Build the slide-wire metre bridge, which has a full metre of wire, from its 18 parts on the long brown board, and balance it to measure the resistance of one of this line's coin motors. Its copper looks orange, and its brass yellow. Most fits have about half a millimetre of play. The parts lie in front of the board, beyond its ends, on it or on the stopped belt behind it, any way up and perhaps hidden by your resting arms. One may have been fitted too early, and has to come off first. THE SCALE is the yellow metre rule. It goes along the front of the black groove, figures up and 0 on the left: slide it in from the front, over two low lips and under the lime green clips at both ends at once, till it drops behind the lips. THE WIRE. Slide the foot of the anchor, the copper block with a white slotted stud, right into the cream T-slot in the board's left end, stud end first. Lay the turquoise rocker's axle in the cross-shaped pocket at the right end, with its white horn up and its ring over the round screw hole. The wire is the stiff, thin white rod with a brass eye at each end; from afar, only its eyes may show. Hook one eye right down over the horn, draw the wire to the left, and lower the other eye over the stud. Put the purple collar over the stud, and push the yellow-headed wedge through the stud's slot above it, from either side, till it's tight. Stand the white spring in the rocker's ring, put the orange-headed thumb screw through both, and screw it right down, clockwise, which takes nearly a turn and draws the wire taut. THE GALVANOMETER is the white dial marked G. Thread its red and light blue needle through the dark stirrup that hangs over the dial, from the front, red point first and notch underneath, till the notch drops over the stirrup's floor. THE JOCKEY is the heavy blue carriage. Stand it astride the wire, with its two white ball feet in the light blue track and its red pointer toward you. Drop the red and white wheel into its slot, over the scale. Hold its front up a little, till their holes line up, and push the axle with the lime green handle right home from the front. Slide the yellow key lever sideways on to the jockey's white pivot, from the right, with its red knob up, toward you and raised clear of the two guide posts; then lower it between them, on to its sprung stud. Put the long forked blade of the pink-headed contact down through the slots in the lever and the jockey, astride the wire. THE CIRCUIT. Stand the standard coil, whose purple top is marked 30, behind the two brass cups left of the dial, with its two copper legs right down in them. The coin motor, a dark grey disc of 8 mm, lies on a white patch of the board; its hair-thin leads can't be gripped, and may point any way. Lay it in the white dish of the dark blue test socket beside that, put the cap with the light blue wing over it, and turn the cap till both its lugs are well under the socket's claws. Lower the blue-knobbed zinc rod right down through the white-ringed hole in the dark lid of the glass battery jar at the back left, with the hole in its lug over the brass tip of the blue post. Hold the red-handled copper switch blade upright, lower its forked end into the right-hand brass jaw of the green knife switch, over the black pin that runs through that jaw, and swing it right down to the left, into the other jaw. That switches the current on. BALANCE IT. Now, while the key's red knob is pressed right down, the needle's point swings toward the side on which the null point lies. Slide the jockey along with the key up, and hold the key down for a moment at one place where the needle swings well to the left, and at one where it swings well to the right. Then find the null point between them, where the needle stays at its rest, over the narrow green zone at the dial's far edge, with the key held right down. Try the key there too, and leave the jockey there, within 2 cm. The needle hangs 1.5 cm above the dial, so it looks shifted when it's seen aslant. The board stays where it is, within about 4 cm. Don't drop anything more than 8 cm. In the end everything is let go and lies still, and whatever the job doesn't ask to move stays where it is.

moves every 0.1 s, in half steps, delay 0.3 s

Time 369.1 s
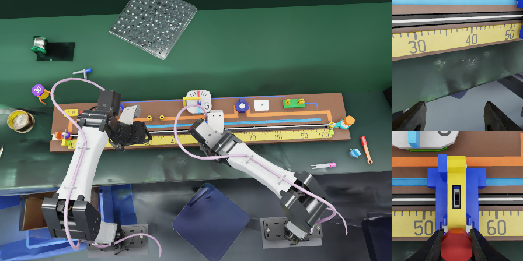C575 R518750316497588548600501504021 L458732306545589503589455502046

R502480499
R507472495
R505448487
R502428480
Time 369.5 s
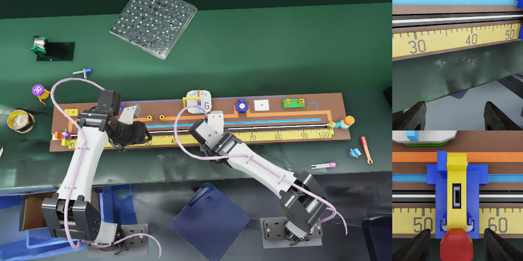C575 R518750316497589546600501505044 L458732306545589503589455502046

R500436485
R496450495507502501500
R501468502506502499500
R502478506
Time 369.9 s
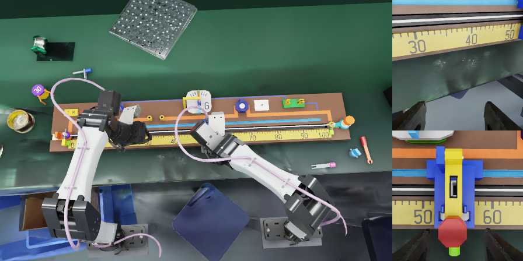C575 R519748313497589546600500505044 L458732306545589503589455502046

R501478506506504499500
R499476507506502499500
R497478508507502501500
R496482506
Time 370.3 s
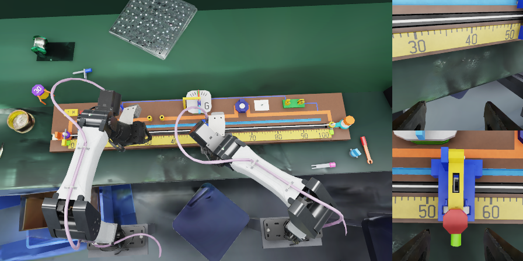C575 R518744312497589545600501506044 L458732306545589503589455502046

R499488503
R499494503
hold
hold
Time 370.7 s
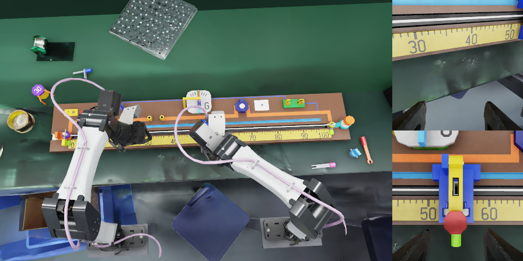C575 R518742313497588547600501505044 L458732306545589503589455502046

hold
hold
R520484496496510502490
R542466491494518502490
R565474485491532504494
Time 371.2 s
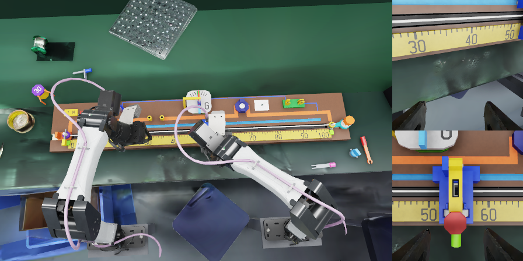C575 R518741313497588548600501505044 L458732306545589503589455502046

R580490483488540503500
R594516481483548501500
R604540475480548498500
R584544472481536497500
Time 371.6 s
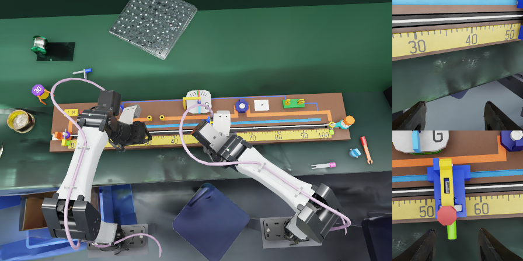C575 R522736312498588548600504497035 L458732306545589503589455502046

R582540473482534499500
R580536474484536503500
R575534476484532503500
R580536472484534503500
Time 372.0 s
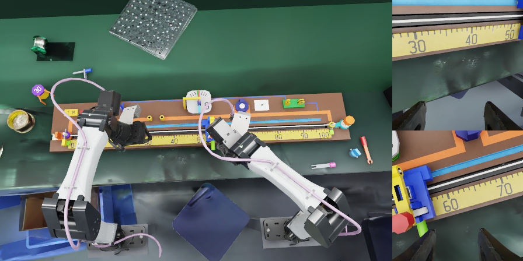C575 R535737310507590543597504475035 L458732306545589503589455502046

R580538468483534505500
R575540468483530505500
R580538468483532505500
R580538468483532505500
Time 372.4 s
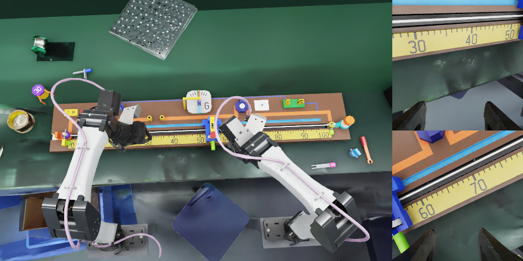C575 R546740308512592538591505459035 L458732306545589503589455502046

R573538468483530505500
R577538467483532507500
R578538464483532507500
R570538465483530507500
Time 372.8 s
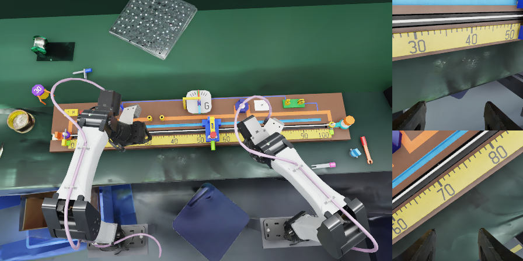C575 R559742306516593532582506443035 L458732306545589503589455502046

R571538467484530509500
R573538466484530509500
R569538468484528509500
R569536468487528510500
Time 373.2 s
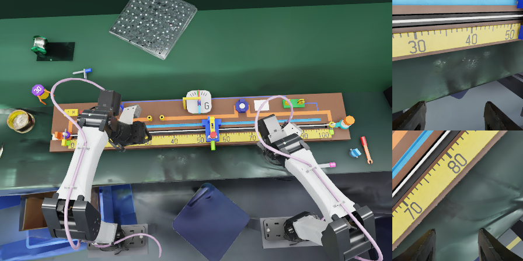C575 R570745303518595527572506431035 L458732306545589503589455502046

R569536468487528510500
R565536468487526510500
R565536470488526512500
R567538469486526513500
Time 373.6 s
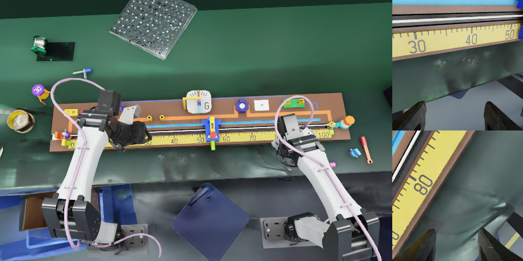C575 R583748301519596520557506418035 L458732306545589503589455502046

R563536469488522512500
R563536469488522514500
R564540466487522514500
R562540467487522514500
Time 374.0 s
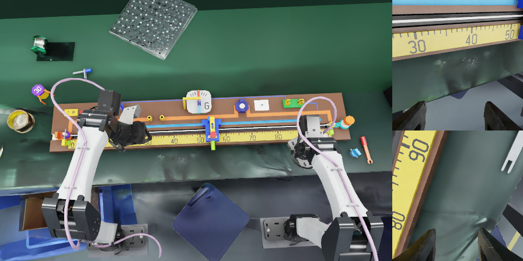C575 R596750298519597514540506409035 L458732306545589503589455502046

R557544467487520514500
R546546469487516516500
R540544472487516516500
R531540476489512516500
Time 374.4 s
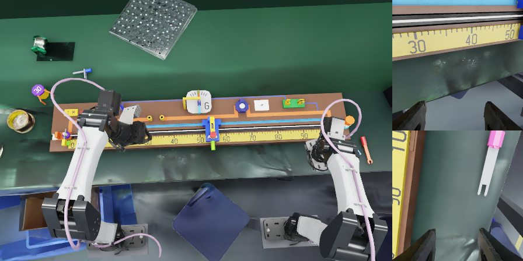C575 R609752295518598511525506403035 L458732306545589503589455502046

R517534479490506513500
R509534485492504512500
R506536489494502511500
R503540488492502512500
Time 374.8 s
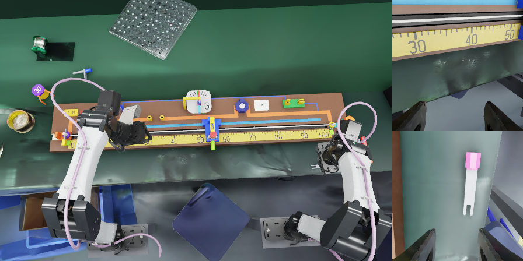C575 R617755292515599507514505401035 L458732306545589503589455502046

R503540488491502510500
R500540485491500510500
R502540484491502510500
R501540482491502510500
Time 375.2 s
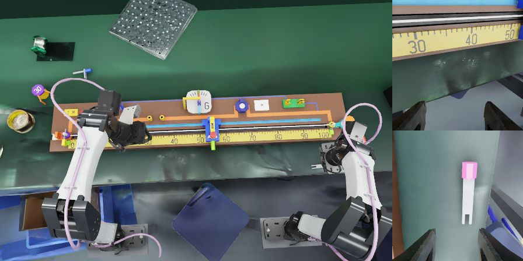C575 R620757292514599507511505401035 L458732306545589503589455502046

R496538480491500510500
R489534481492498512500
R487532480490498513500
R487530480490498511500
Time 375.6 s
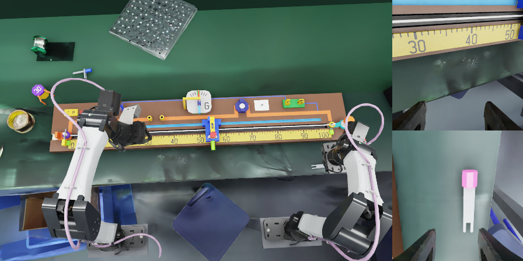C575 R622759293515599507509505401035 L458732306545589503589455502046

R487530480490498511500
R487530480490498511500
R488526481491498510500
R490516487494500507500
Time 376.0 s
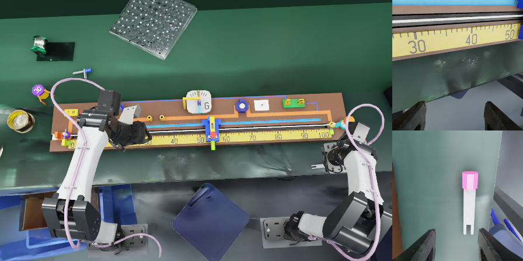C575 R622759293514599507509505401035 L458732306545589503589455502046

R495506493
hold
hold
hold
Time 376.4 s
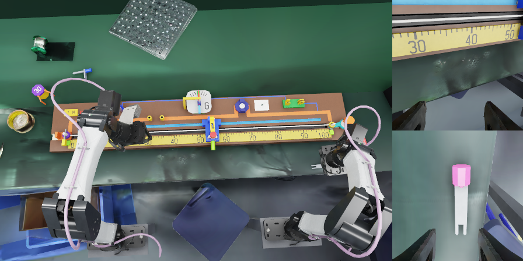C575 R621763291510599503509502400035 L458732306545589503589455502046

R500516496
R501528493
R502536495498500496500
R504526500
R508518509504500494500
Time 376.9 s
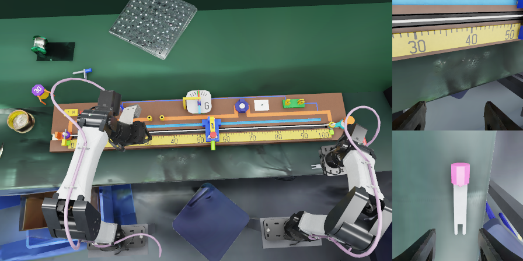C575 R620764290509600502509501400035 L458732306545589503589455502046

R512514512504500494500
R511516510504500494500
R509516507
R509516507
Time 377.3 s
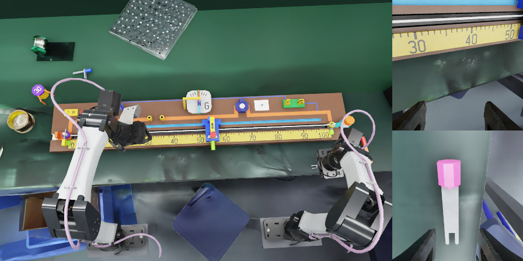C575 R620769288508600501509500400035 L458732306545589503589455502046

R512516508
R511510506
R509504505
R509500505
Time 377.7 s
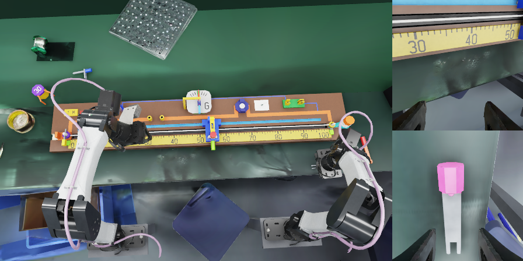C575 R620772289509600501509501400035 L458732306545589503589455502046

R509498505
R508498503
R508498503
R507498501
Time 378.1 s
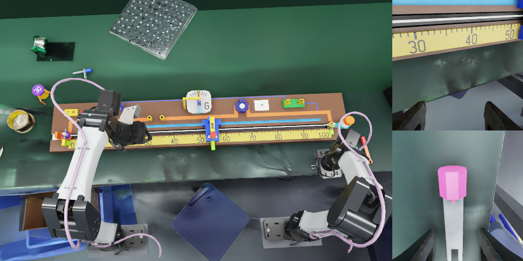C575 R620773289509600502509501400035 L458732306545589503589455502046

R505500502
R504500500
R503500501
hold
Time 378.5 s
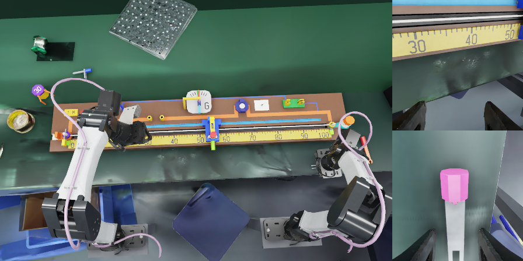C575 R621773289510599502509501400035 L458732306545589503589455502046

hold
hold
R498500501498500501466
R498500501498500501465
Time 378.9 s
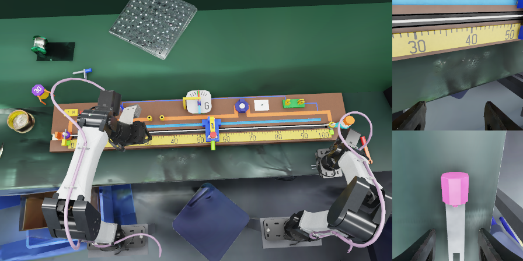C575 R621773289511599502509501400035 L458732306545589503589455502046

R498500501500500500486
R498500501501500502488
R500500500501500502488
R498500501500500500488
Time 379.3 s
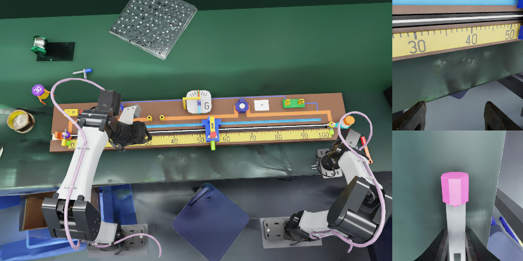C575 R621773289511599502509501400013 L458732306545589503589455502046

R498458501
R497418499
R500422500
R502438504
R498472494
R496488491
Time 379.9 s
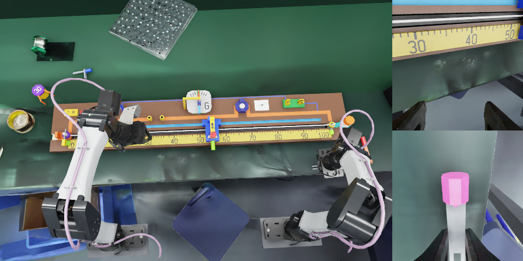C575 R621770289510600500509499400013 L458732306545589503589455502046

R499488498
R501488502
R502488506
R502488506
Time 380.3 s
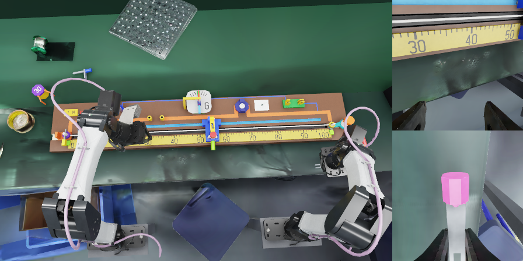C575 R621764289510599501509500400013 L458732306545589503589455502046

R503490507
R502492506
R502496506
hold
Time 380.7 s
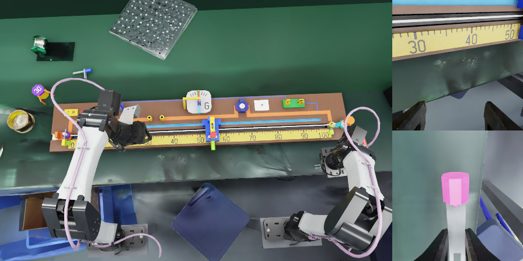C575 R621763289510599501509500400013 L458732306545589503589455502046

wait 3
R486484497502488504490 L503470492504504500500
R472468495503476507490 L509440485510508498500
R461466500507464510490 L518436490519518494500
R453472507508454514490 L526442495530526489500
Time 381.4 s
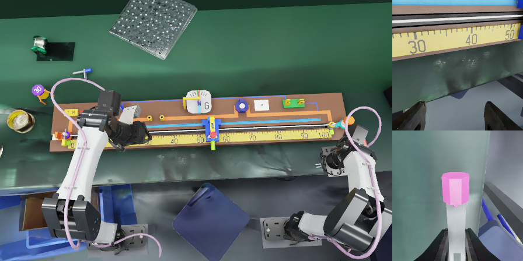C575 R621762289511599502509501400013 L458732306545589503589455502046

R447488508507446517490 L536462489536534487500
R444496507507444517490 L540476483539538485500
R441496506509442516490 L541486478542538486500
R437498501509442516490 L541486480544538485500
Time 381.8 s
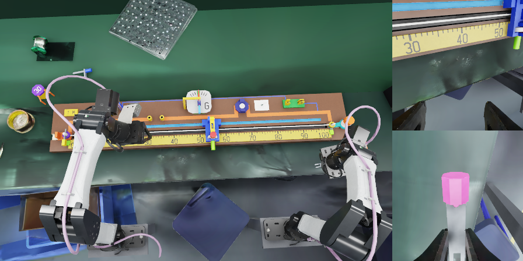C575 R618757289509599507520505402013 L459727306547588506588453497046

R434504494507442517490 L544482485547538484500
R431506493507442517490 L547482488549540483500
R430506493508442518490 L547482488549540483500
R430504495510442518490 L547482488549540483500
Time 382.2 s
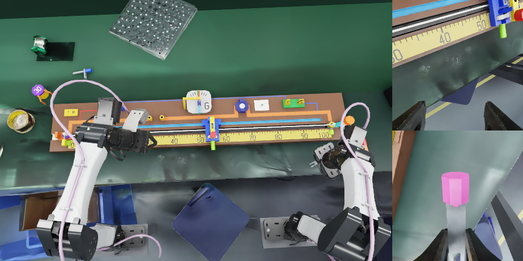C575 R611755291501599514547512412013 L465725301554583511582450473046

R430502495512442517490 L546480486551538482500
R428502494512442517490 L548480486551538482500
R426502495512442517490 L548478486551538482500
R426502495512442517490 L548478486551540482500
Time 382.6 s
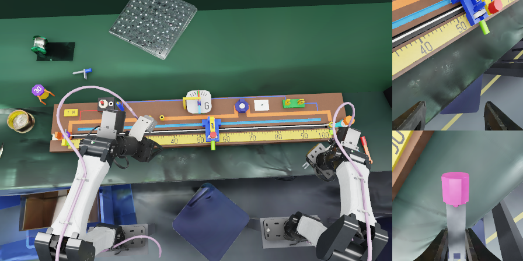C575 R604754291493598517565517426013 L470725298561578515574452453046

R426502495512442517490 L548478486552538480500
R425502493514444518490 L547478484552538480500
R425500493514444518490 L547476484552538480500
R425500493514444518490 L547474484555538481500
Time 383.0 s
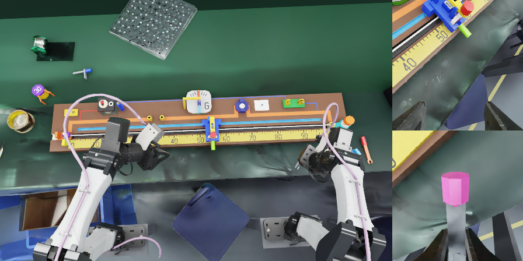C575 R595753292483597519583525450013 L476725294570570518560459431046

R425498498517444519490 L549476481555538481500
R424498496517444519490 L547478478555538481500
R424496496517444519490 L554494483550534480500
R425496498519444520490 L561508491547530482500
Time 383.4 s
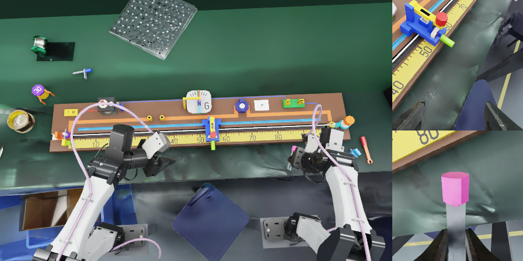C575 R586752292473594520591531474013 L482725291577561518544469416046

R425496498519444520490 L563526499537522484500
R424496500520446522490 L559532511529514487500
R423496498520446522490 L540518518521506489500
R423496498520446522490 L523500518518500492500
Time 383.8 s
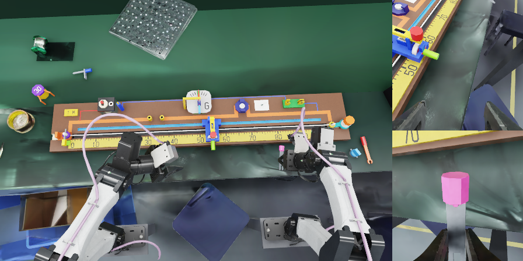C575 R576750292464591518593537501013 L490729286583553515529482406046

R425496498520446522490 L510484518518498492500
R423496498520446522490 L507486512515498494500
R423496498521446524490 L505492507511498495500
R424494500521446524490 L502496506508498499500
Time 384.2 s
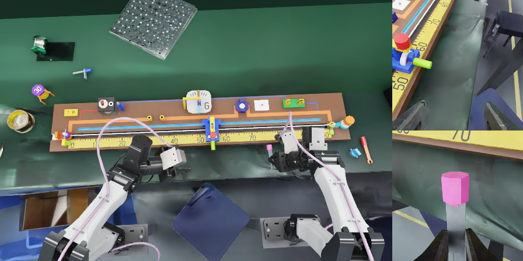C575 R568749292455588517588540524013 L495734286586550513523486404046

R425492502522446525490 L502496504506498499500
R423490503522446525490 L502494504
R422486505524448526490 L501494502
R422482505525448528490 L500496500
